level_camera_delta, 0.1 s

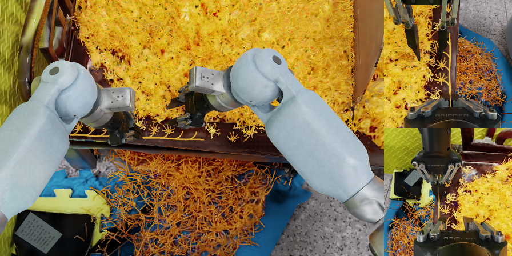R -48 1230 404, -55 84 4, 3 -3 100, 33. L -111 1275 372, 34 94 -1, -4 1 -100, 3. Camera 1286, 0 96 29, 100 0 0

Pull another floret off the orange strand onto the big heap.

R500516484497500504501 L500500500500500500497
